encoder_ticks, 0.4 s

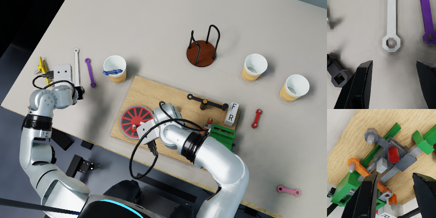R joints -103 -23 88 3 1 39 83, 279 14 116, 13 -12 -98, 70 71 1, 33. L joints -23 55 14 13 -91 70 51, 273 364 51, 41 27 -87, 55 -84 0, 43. Camera 61 -52 944, 30 14 -94, 43 -90 0
871,1782,3049,2076,2060,2491,2996,33,1782,2675,2209,2201,1017,2840,2628,43

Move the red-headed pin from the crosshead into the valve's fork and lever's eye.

881,1789,3061,2079,2055,2503,2979,26,1782,2675,2209,2201,1017,2840,2628,44
